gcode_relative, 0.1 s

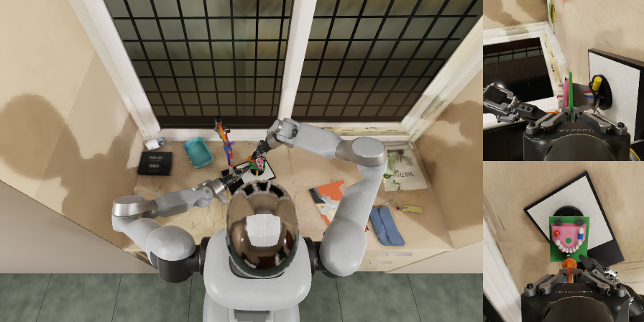R 553 -5 135, 5 48 -88, -100 10 0, 8. L 526 7 94, 63 -76 -18, 2 25 -97, 6. Camera -151 26 1309, 50 2 -86, 0 -100 -2

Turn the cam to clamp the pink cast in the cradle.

T1 G91 G1 X-0.1 Y0.2 Z-1.1 A0.0 B0.0 C0.0 S0.0
T2 G91 G1 X0.0 Y0.0 Z0.0 A0.0 B0.0 C0.0 S0.0
